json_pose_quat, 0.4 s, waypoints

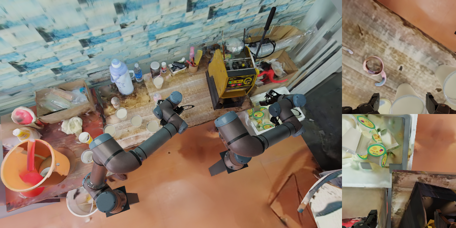R 298 -767 226, 46 2 -89, -4 100 0, 88. L 473 -78 159, 19 16 -97, -51 86 4, 76. Camera -83 74 1511, 36 -12 -93, -32 -95 0
{"right": {"position": [0.298, -0.767, 0.226], "rotation": [0.239, -0.020, 0.971, 0.007], "gripper": 0.088}, "left": {"position": [0.473, -0.078, 0.159], "rotation": [0.112, -0.263, 0.957, 0.052], "gripper": 0.076}}

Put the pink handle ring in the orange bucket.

{"right": {"position": [0.298, -0.768, 0.225], "rotation": [0.240, -0.017, 0.971, 0.008]}, "left": {"position": [0.486, -0.159, 0.103], "rotation": [0.134, -0.210, 0.968, 0.034]}}
